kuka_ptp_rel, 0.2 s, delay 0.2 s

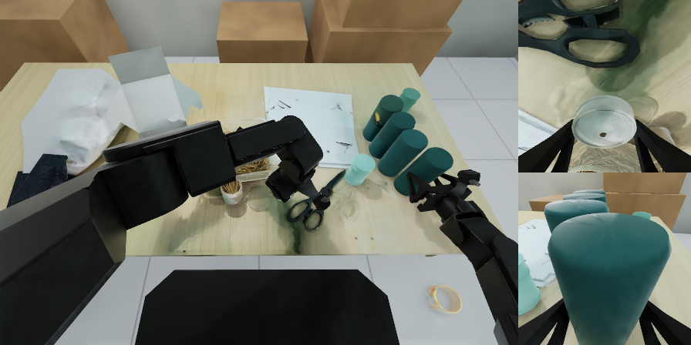R joints 7 28 -11 -71 -21 25 -8, 522 -419 78, 97 13 -22, 14 -99 0, 65. L joints 49 1 -76 61 20 -74 -69, 490 -47 63, 9 11 -99, -69 72 2, 57. Torso joints 260. Base. Camera 220 24 612, 50 -1 -86, 0 -100 1

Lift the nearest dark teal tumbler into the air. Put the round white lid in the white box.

R: GRIP(53.9)
L: PTP_REL {A1 1.08, A2 -7.03, A3 3.32, A4 6.42, A5 1.39, A6 5.40, A7 -1.10}
L: GRIP(46.7)
